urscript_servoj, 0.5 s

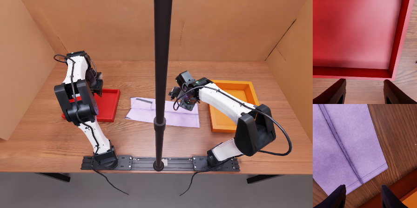R joints 31 82 62 -52 13 -37, 283 -130 141, 37 -6 -93, 84 -42 36, 36. L joints 18 105 92 -79 0 19, 319 354 153, -2 -1 -100, -1 -100 1, 38. Camera -190 30 845, 55 0 -84, 1 -100 0
servoj([0.5328, 1.4347, 1.0760, -0.9123, 0.2296, -0.6370]) # right
rq_move(154) # right
servoj([0.3169, 1.8361, 1.6115, -1.3713, -0.0006, 0.3262]) # left
rq_move(147) # left

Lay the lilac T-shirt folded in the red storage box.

servoj([0.2469, 1.4206, 1.1707, -1.0971, 0.0832, -0.7524]) # right
rq_move(153) # right
servoj([0.1591, 1.7686, 1.4060, -1.2315, 0.0026, 0.2923]) # left
rq_move(149) # left
